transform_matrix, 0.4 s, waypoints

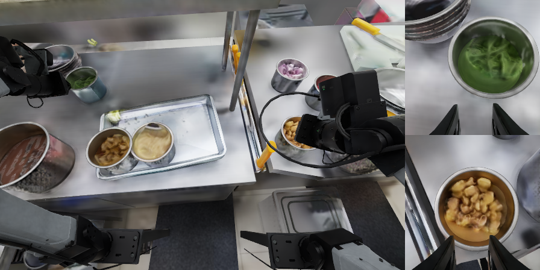R 280 -275 154, 51 -21 -83, -33 -94 4, 32. L 459 490 130, 66 20 -72, 24 -97 -5, 32. Camera 56 0 551, 47 2 -88, 2 -100 -1
right matrix: 0.793 -0.331 0.512 0.280 -0.257 -0.943 -0.211 -0.275 0.552 0.036 -0.833 0.154; gripper: 0.032
left matrix: 0.712 0.242 0.659 0.459 0.143 -0.969 0.202 0.490 0.687 -0.050 -0.725 0.130; gripper: 0.032

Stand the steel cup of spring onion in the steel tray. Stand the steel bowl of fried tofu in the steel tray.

right matrix: 0.759 -0.388 0.523 0.284 -0.319 -0.922 -0.221 -0.329 0.568 0.001 -0.823 0.148
left matrix: 0.676 0.345 0.652 0.517 0.257 -0.939 0.230 0.518 0.691 0.012 -0.723 0.129
